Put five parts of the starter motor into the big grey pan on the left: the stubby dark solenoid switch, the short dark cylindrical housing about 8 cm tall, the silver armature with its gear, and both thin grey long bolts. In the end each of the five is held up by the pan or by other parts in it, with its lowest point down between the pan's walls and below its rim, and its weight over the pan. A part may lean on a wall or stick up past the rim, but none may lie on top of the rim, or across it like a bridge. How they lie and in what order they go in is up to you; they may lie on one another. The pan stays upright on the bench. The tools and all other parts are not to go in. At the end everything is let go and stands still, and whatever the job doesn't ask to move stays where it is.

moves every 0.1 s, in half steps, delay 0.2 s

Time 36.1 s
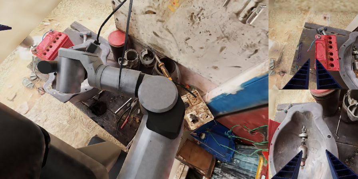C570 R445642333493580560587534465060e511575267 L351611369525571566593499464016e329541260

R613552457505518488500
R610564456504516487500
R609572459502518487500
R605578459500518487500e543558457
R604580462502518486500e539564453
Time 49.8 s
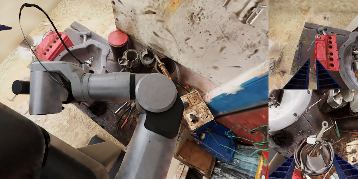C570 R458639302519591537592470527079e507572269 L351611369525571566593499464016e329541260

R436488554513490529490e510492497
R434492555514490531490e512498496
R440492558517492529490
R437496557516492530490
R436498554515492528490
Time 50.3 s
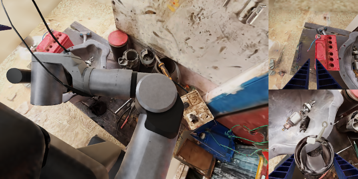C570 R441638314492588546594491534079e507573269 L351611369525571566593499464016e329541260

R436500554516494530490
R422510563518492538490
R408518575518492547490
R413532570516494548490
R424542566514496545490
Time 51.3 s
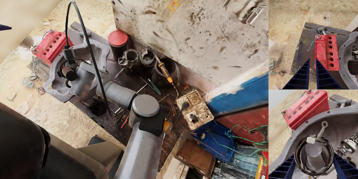C570 R405656340440555558580538547079e502603264 L351611369525571566593499464016e329541260

R493502508
R495496507
R497492506
R499490507504498503514
R498488505504498503511e505484506
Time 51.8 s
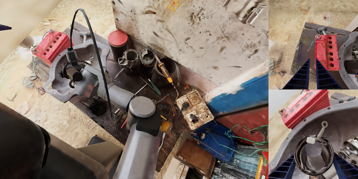C570 R404659341438553557578540548079e500605263 L351611369525571566593499464016e329541260

R500490504503500501509e504486507
R505504502
R504504500
hold
hold
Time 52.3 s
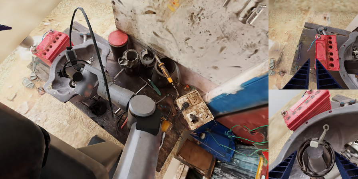C570 R403657342436551558577540549089e500604264 L351611369525571566593499464016e329541260

hold
hold
hold
hold
R510492493
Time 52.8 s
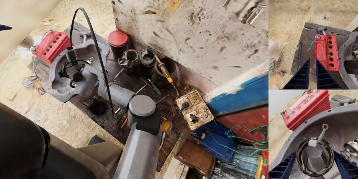C570 R404657342437551558577540549089e501603264 L351611369525571566593499464016e329541260

R520484483
R528478476498502501500
R529474469
R534460466499502503500
R539452462
R543434466
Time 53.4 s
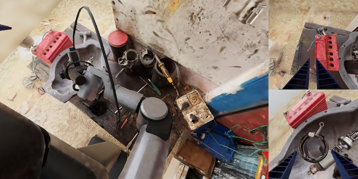C570 R411652337437552558578541548089e510602262 L351611369525571566593499464016e329541260

R546420472
R527422483502498499500
R509434486504496498500
R500458482
R500478478
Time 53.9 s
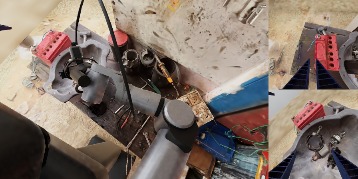C570 R420635330437552558578540548089e522595259 L351611369525571566593499464016e329541260

R499492485
R500498496
hold
hold
hold
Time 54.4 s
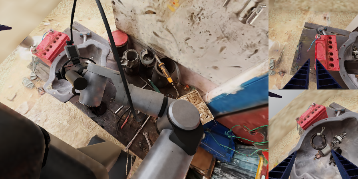C570 R420631327437551558577540549089e524592258 L351611369525571566593499464016e329541260

hold
hold
hold
hold
hold
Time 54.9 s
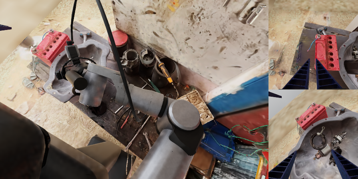C570 R420631327437551558577540549089e524592258 L351611369525571566593499464016e329541260

hold
hold
hold
hold
hold
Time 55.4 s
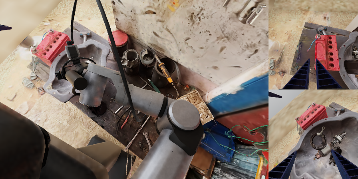C570 R420631327437551558577540549089e524592258 L351611369525571566593499464016e329541260

done
